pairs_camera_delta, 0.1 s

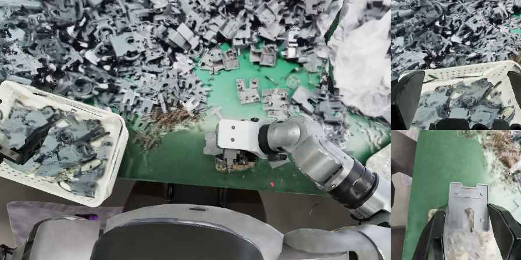R 48 27 684, -64 11 76, 5 -98 18, 38. L -268 -21 551, 38 -62 69, 89 44 -9, 81. Camera 723, 0 -16 -99

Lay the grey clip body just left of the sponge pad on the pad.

R: position x=+21 y=+7 z=-1 rotation rx=+0.5 ry=+2.7 rz=+15.8 grip=-5 | L: position x=+0 y=+0 z=+0
